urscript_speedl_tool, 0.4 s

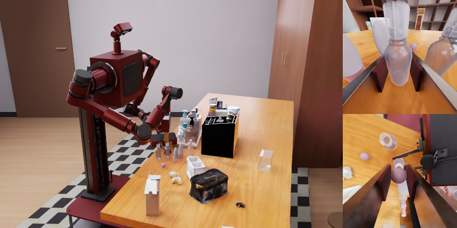R -29 779 1719, 0 100 0, 5 0 100, 23. L -24 863 1719, 24 25 -94, -97 0 -25, 29. Camera 903, 0 34 94, 100 0 0

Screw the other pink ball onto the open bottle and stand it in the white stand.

speedl(in_tool([0.080, -0.029, -0.003, 0.00, 0.01, 0.00]), a=5) # right
rq_move(255) # right
speedl(in_tool([0.002, 0.000, 0.002, 0.00, 0.00, 0.02]), a=5) # left
rq_move(127) # left
